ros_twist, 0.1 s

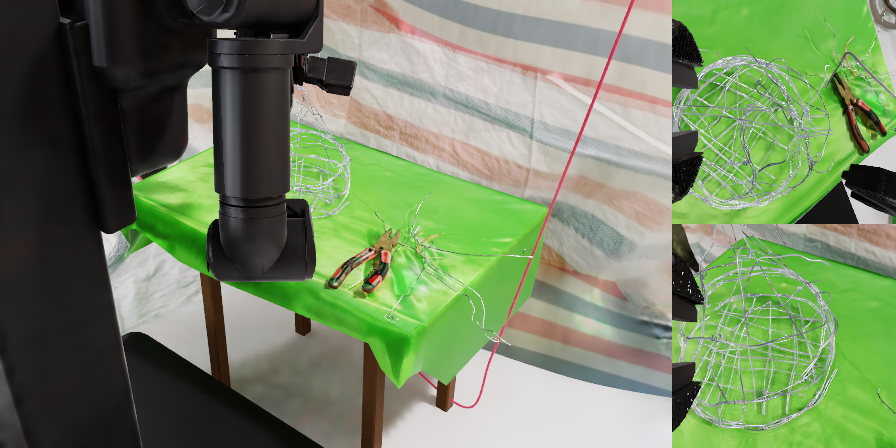R 305 27 186, 44 36 -82, -73 -39 -56, 32. L 471 164 206, -24 -53 -81, -90 44 -2, 33. Camera -578 -798 755, 66 52 -54, 62 -78 0

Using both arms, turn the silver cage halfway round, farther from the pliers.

right_twist: {linear: {x: -0.007, y: 0.031, z: -0.012}, angular: {x: 0.06, y: 0.07, z: -0.07}}
right_gripper: {position: 0.031}
left_twist: {linear: {x: 0.014, y: 0.000, z: 0.001}, angular: {x: 0.02, y: 0.05, z: -0.20}}
left_gripper: {position: 0.032}
